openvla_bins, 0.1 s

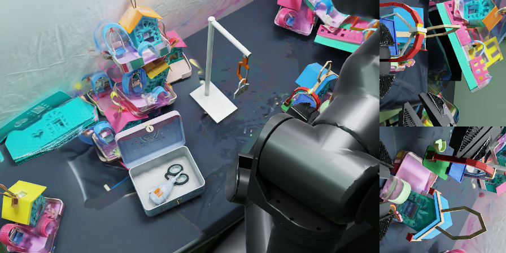R 460 -36 1134, -72 -24 65, 43 -89 15, 30. L 323 -36 1099, 66 -44 61, 70 66 -29, 4. Camera 1084, 0 -46 -89

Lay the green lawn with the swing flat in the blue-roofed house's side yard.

128 128 128 128 128 128 92 132 126 131 130 129 129 0
